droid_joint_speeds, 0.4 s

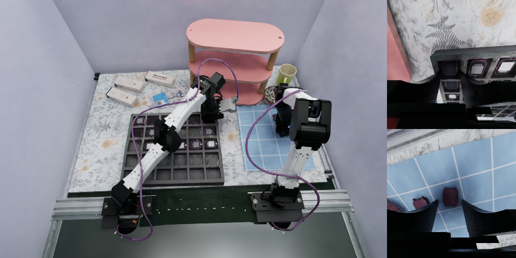R joints -8 113 74 -56 29 98, 326 -402 28, -13 -47 -87, -96 26 1, 64. L joints -41 167 178 -90 11 52, 397 -50 45, 1 -28 -96, -100 6 -3, 48. Camera -197 9 938, 51 1 -86, -2 -100 -3

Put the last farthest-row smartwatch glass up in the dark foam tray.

[0.00, 0.01, -0.02, 0.03, 0.00, 0.00, 0.30, 0.00, -0.31, -0.44, 0.15, 0.01, 0.00, 0.48]
